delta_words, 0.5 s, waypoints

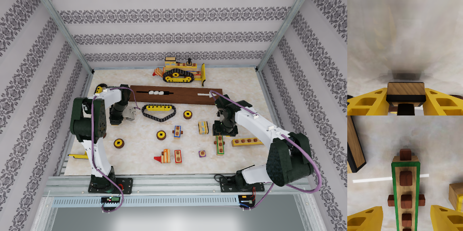R 231 776 329, 0 100 1, 100 0 -5, 46. L -349 825 440, -48 87 -9, 23 2 -97, 31. Camera 848, -1 87 49, 100 1 0

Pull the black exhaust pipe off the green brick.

R right 0 close 1 L left 2 down 1 near 6 tipnear 1 tipleft 1 close 31
